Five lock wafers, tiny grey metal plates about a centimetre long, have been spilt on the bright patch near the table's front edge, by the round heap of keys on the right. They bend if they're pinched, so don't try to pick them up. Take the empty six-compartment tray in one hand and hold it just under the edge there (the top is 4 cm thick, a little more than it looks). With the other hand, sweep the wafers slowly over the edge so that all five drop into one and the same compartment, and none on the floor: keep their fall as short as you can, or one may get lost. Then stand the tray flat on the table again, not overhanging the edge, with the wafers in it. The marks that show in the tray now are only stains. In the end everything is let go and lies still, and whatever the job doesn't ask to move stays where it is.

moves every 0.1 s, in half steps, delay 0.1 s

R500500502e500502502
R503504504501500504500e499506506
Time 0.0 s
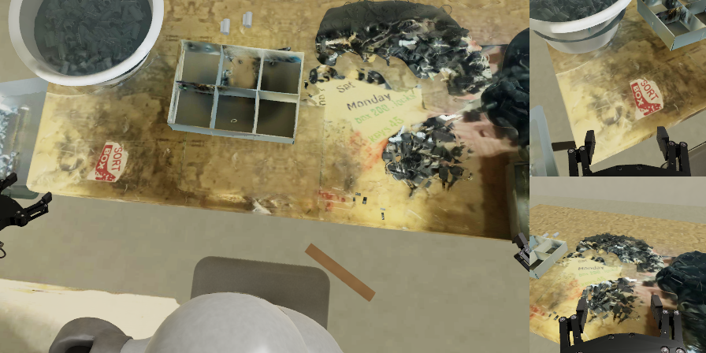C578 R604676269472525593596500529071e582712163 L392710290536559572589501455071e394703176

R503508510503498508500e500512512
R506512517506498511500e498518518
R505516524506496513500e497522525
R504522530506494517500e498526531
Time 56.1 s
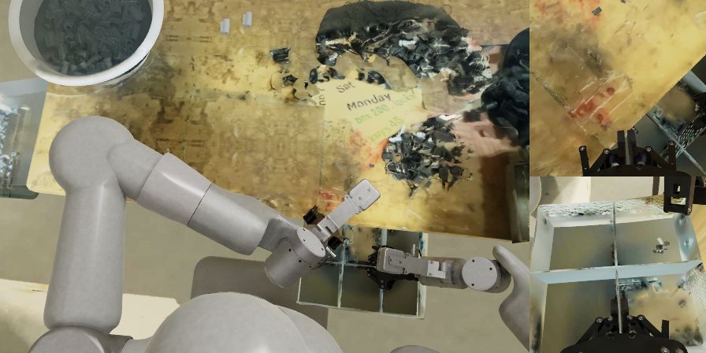C578 R550757257428569508511500599002e619657196 L534741278535588533569500427003e442668291

L496496501e502486500
L498494500e502484500
L498494502
L500496500
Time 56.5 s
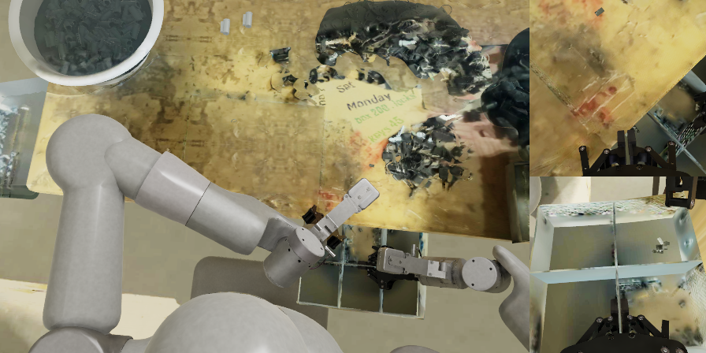C578 R550757257428569508511500599002e619657196 L534740278534588533569500428003e442666291

L500496500
L500494500
L500496500
hold
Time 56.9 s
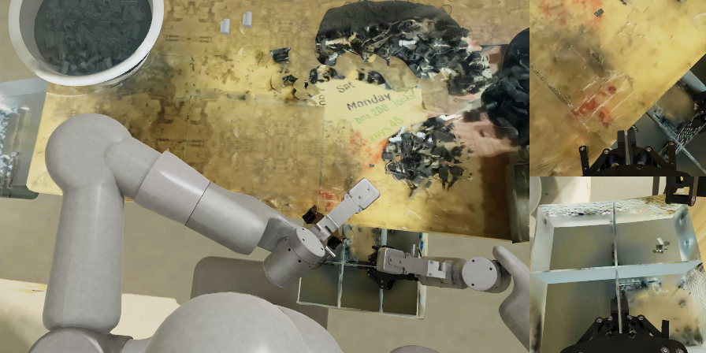C578 R550757257428569508511500599002e619657196 L534739278535588533569500428003e442665291

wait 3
R498500500 L507500509
L515500520503498495500
L519498524505498493500
R498502500 L517502520503500495500
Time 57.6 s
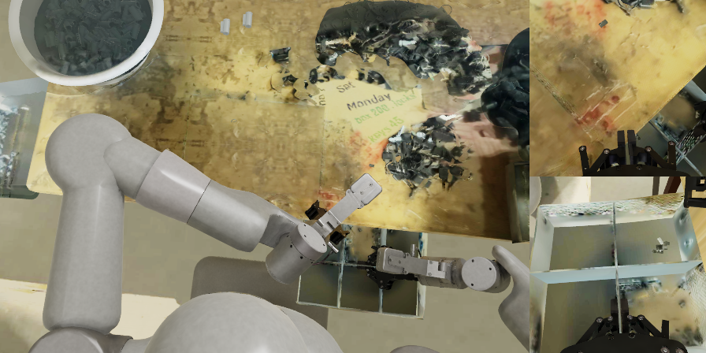C578 R550757257428569508511500599002e620657196 L536739282536586535570500428003e442665291

L517502520503502495500
R498500500 L517504520503500495500
L517504522504500497500
R498500500 L519504520505500495500
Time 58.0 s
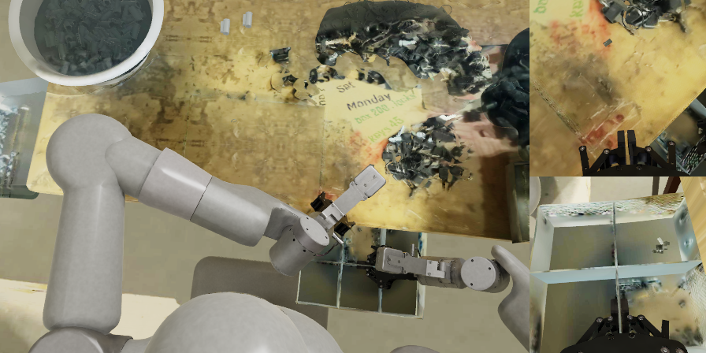C578 R549757257428569508511500599002e620657196 L539738286539584537570499428003e442666291

R498500500 L519502522505500495500
R496500501 L517504520503500495500
L519504520503500495500
L519504520503500495500e504518499
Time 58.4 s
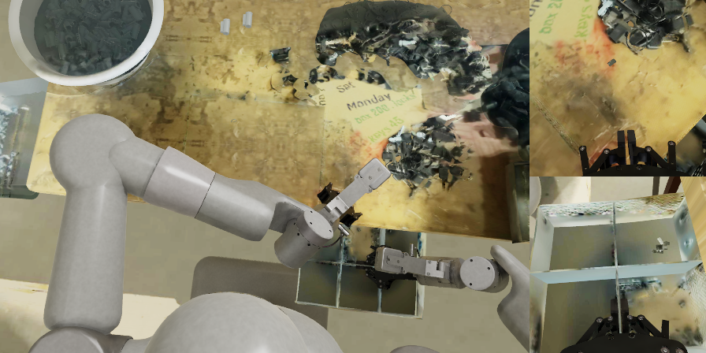C578 R549757257428569508511500599002e620657196 L543738291542581540570500428003e443666291

R498500500 L519502520505502495500e504518499
L519502520503500495500
R498500500 L517502522503500495500
R498500500 L519502520503500495500
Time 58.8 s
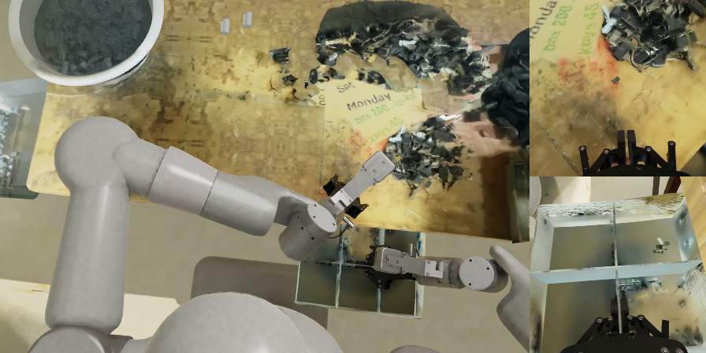C578 R549757257428569508511500599002e620657196 L547738296545578543570500428003e444669291

R496500501 L519504520503500495500
L519504520505502495500
L517504520505500495500
R498500500 L519504520503500495500
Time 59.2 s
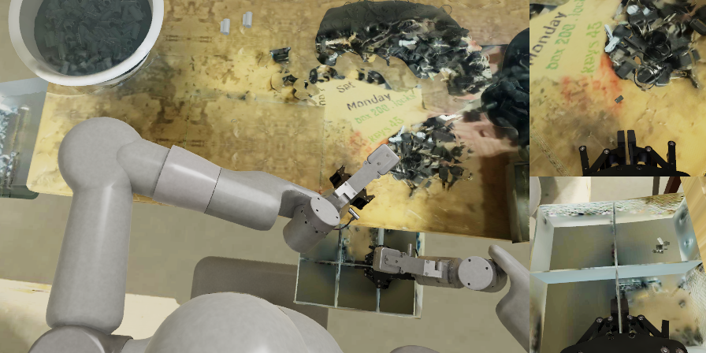C578 R548757257428569508511500599002e620658196 L551738301548575546570500428003e445669291

L519504520503500495500
R496500501 L517504522505500495500
L519504520505500495500e506524497
L519504520503500495500e504526497
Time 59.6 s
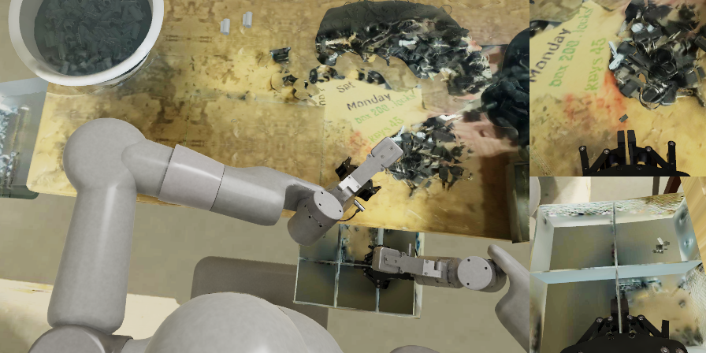C578 R548757257428569508511500599002e620658197 L554738306550571549570500428003e446671290

R498500500 L521504517501500496500
L521500519503500495500
R496500501 L521500519505502495500
L516506516
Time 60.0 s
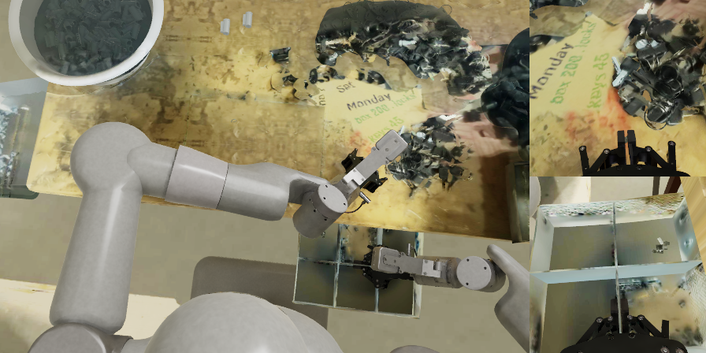C578 R547757257429570508511500599002e620658197 L558738311553568551569500428003e447674290

L512512511502500498500e501526496
L506514503e499532496
R498500500 L502518498
L494510497
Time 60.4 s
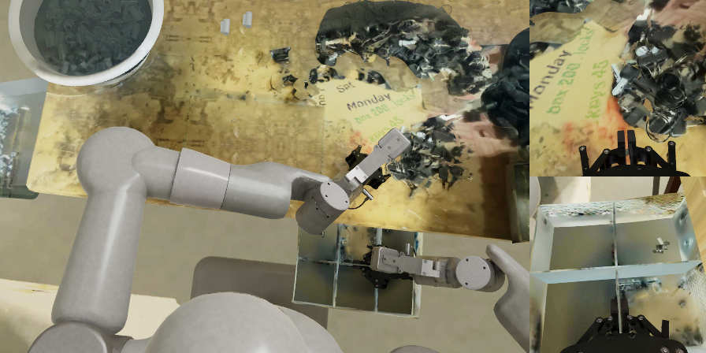C578 R547757257428569508511500599002e620658197 L560740312554567551569500428003e448677289

L488504489498500502500
L486504486
L486504486496500503500e488514500
L484504488496498503500e490516497
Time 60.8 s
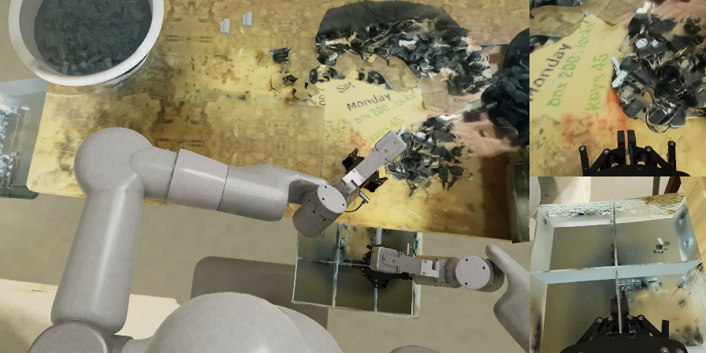C578 R547757257428569508511500599002e620658197 L558740310553568551569500428003e447678289

L486504486496496503500
L488502484495496505500
L488502484494496503500
L488502484496496503500
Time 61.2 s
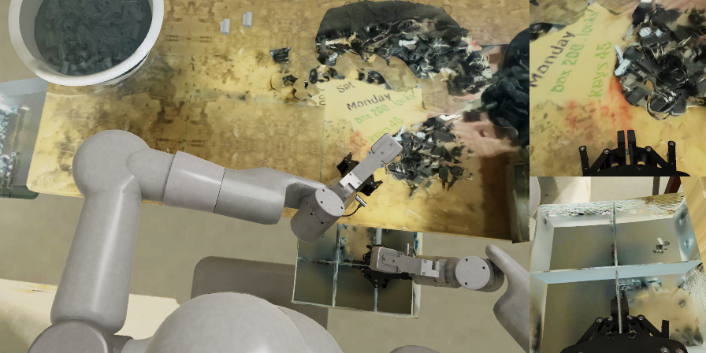C578 R547757257428569508511500599002e620658197 L555740308550571550571500430003e445679289

L488504485496494503500
L488502485496494503500
L489502481496496503500
L489502481496496503500
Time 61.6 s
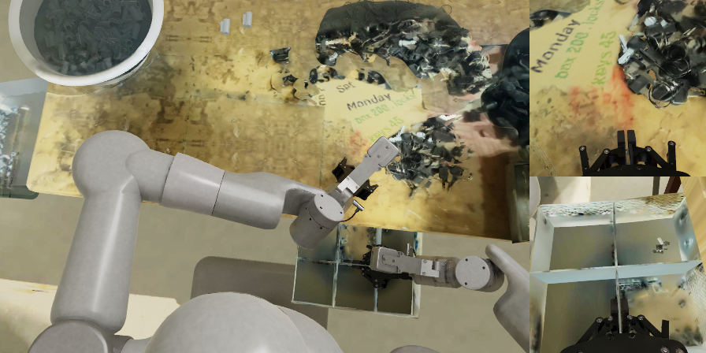C578 R547757257428569508511500599002e620658197 L552740305546573551574500433003e445680289

L490502483496496503500
L492502483496496503500
L491502481496496503500
L491502479496496503500e506480503
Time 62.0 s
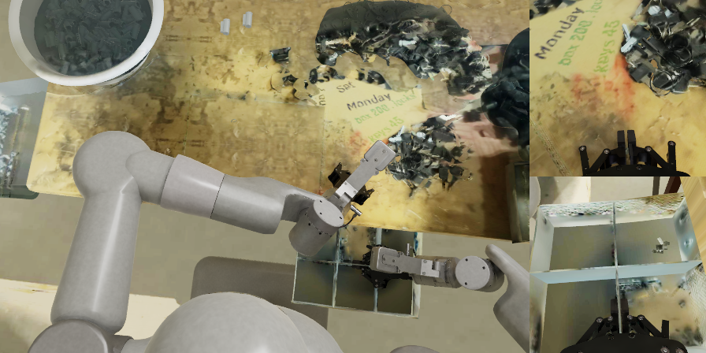C578 R547757257428569508511500599002e620658197 L549740302542575551577500436003e446679289

L491502481e507472505
L490502483498500502500
L490502483496500503500
L488502485
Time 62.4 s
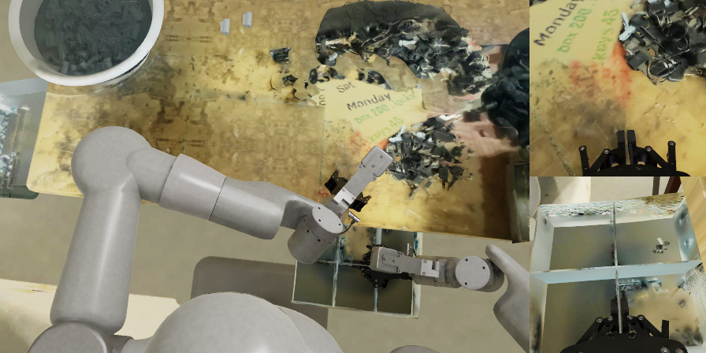C578 R547757257428569508511500599002e620658197 L547741299541577550578500437003e446676290

L486502486496500503500e501476504
L486502486496500503500e501472504
L486502488499502504500
L488504485497500505500
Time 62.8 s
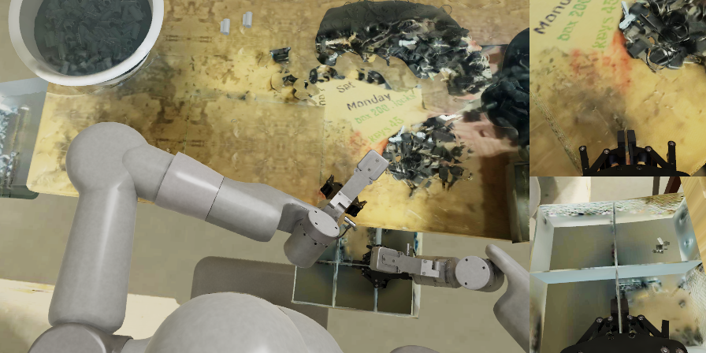C578 R547757257428569508511500599002e620658197 L545741296539578548578499437003e446673290

L488502485
L488502484496500503500
L488502484e498484502
L488502485496500503500e498482502
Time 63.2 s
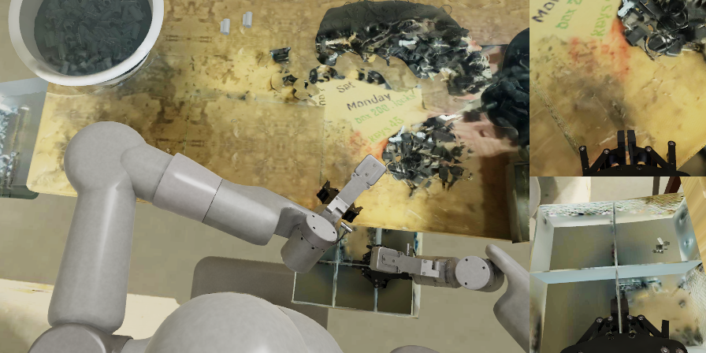C578 R547757257428569508511500599002e620658197 L542741293538580546578500437003e445672290

L488502485497502505500
L488502485
L486502486496500503500
L486502486
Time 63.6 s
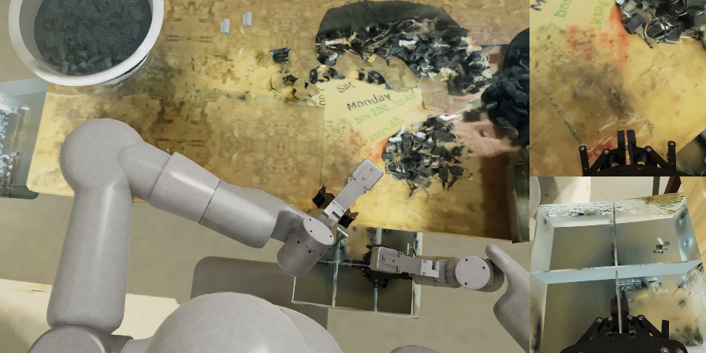C578 R547757257428569508511500599002e620658197 L540741289536582544577500437003e444670291

L488502485496500503500
L488504485497500505500e500486500
L488502485497500505500e502486500
L488502484496500503500
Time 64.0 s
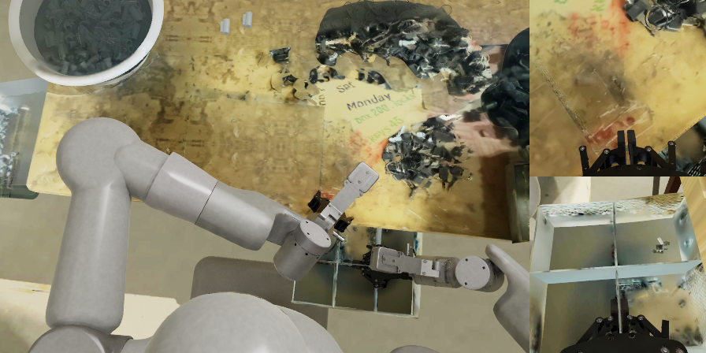C578 R547757257428569508511500599002e620658197 L537741287534584542578500437003e444669291

L488502484
L488502485496500503500
L490504485
L490502487496500503500
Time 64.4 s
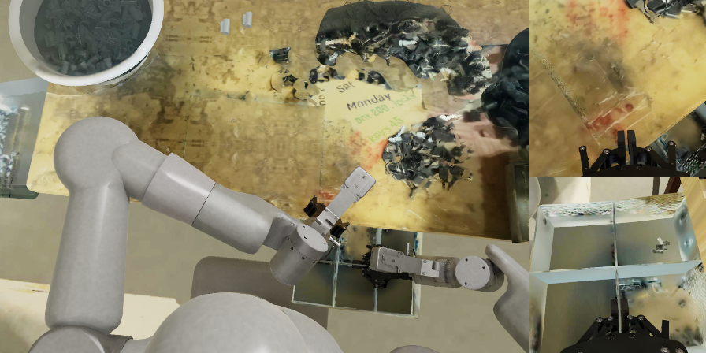C578 R547757257428569508511500599002e620658197 L535741284533585540578500437003e443668291

L488504487e500488500
L490502489496500503500e500488500
L490502489
L493502493
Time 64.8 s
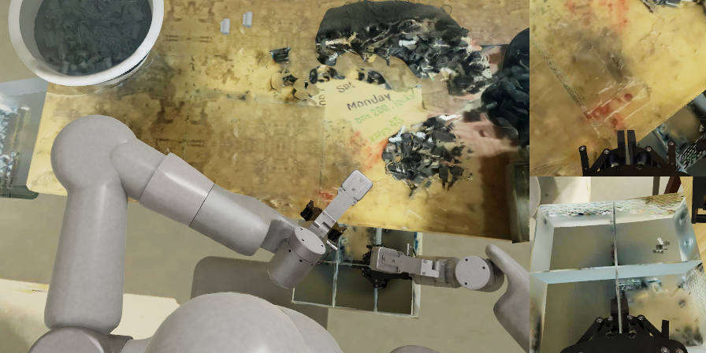C578 R547757257428569508511500599002e620658197 L533741282532587539578499437003e443667291

L493502493
L493504493498500502500
L493504493
L493502493
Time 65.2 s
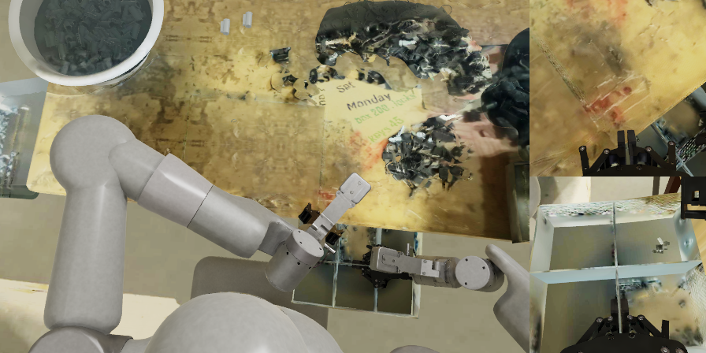C578 R547757257428569508511500599002e620658197 L532741280532587538577499437003e443667291

L493502493498500502500
L495504495
L495502495498498502500
L495502493
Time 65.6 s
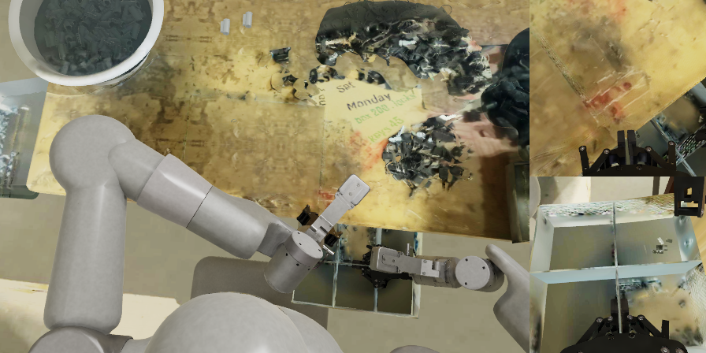C578 R547757257428569508511500599002e620658197 L531741280531588537578500437003e443667291

L497502492
L499500494e500488500
L500498498e500486500
L502496500
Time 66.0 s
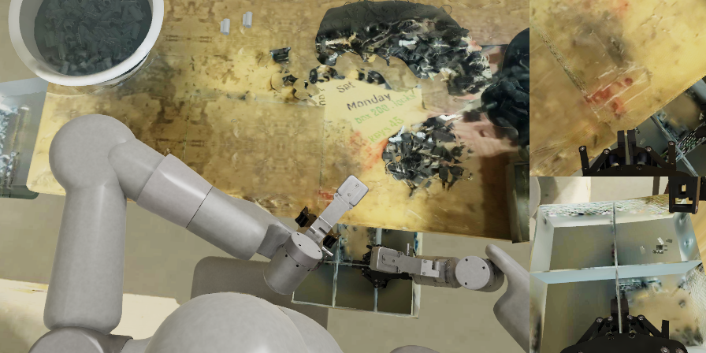C578 R547757257428569508511500599002e620658197 L530741279530588537578500438003e443666291

L502496498
L502496498
L502494498
L500494498
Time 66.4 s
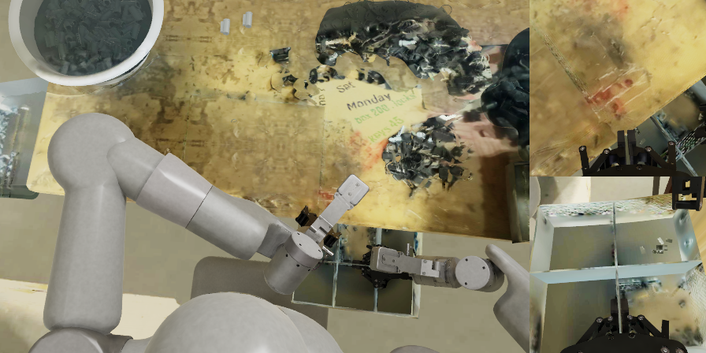C578 R547757257428569508511500599002e620658197 L530740279530588537578500438003e443665291

L500494498
hold
hold
hold
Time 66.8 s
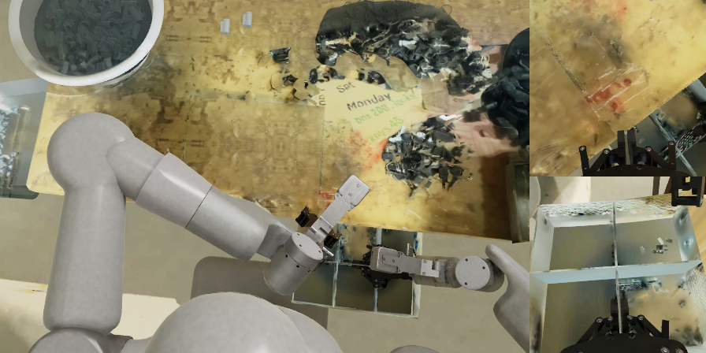C578 R547757257428569508511500599002e620658197 L530739279530588537578500437003e443664291

hold
R512500496 L492490503
R524500495 L487482506
R533504493 L485478510
R533504493 L483478508
R533504493 L483476508
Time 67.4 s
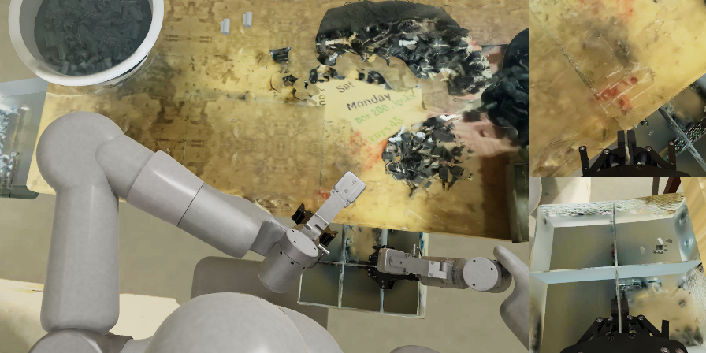C578 R551757256428569508510499599002e619657196 L528736280530588537578500437003e439663291

R533502493 L483476508
R533502491 L483478508
R533502491 L483480508
R533504491 L483480506498502498500
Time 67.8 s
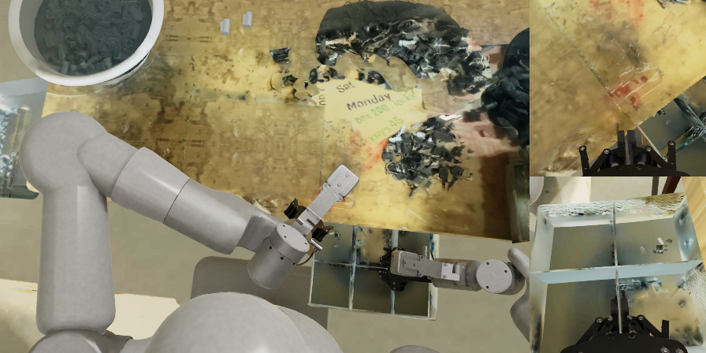C578 R557757256428569508510499599002e619655195 L524731282530588537578501437003e434662291

R533504491 L481482509498502498540
R531502492 L479484509500500498540
R531502492 L479484509502502498540
R533502491 L479486511502502498538
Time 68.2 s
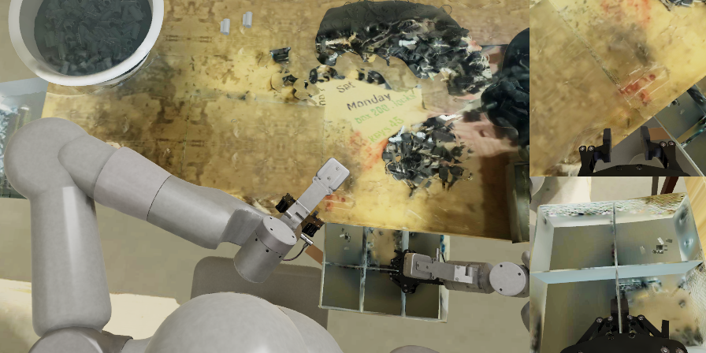C578 R563757255428569508510499599002e619654194 L520727283531588537577499436039e427664290

R533502491 L480486513502502498526
R533502493 L478486513502504498513
R533502493 L478488515
R533504491 L478488515502502498500
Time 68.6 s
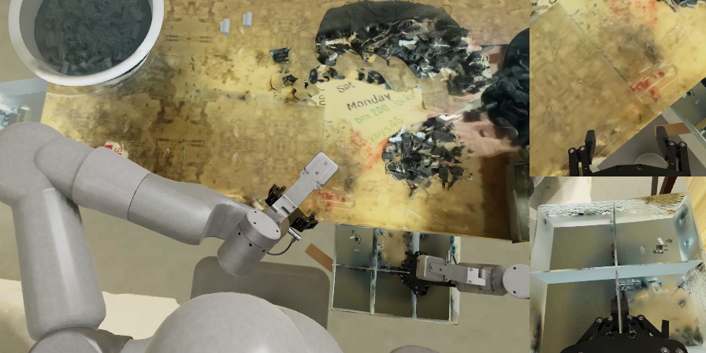C578 R568757254428569508510499599002e618653193 L515725286533587537575499434070e420662288

R533504491 L478488513503504495500e460466485
R521502493 L487494510e476460489
R521502493 L482494515504502499500
R525500489 L480494513
